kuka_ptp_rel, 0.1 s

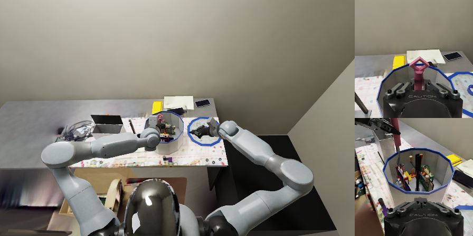R joints -116 -28 79 98 84 -21 -30, 568 -164 256, 43 63 -64, 83 -56 1, 0. L joints 117 60 -96 -109 -145 3 -60, 613 25 337, 81 -10 -58, -13 -99 0, 20. Camera -51 -62 1164, 64 -2 -77, -5 -100 -2

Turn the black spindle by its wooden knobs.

R: GRIP(0.4)
L: PTP_REL {A1 0.46, A2 0.40, A3 0.24, A4 0.86, A5 0.27, A6 0.10, A7 0.50}
L: GRIP(0.0)
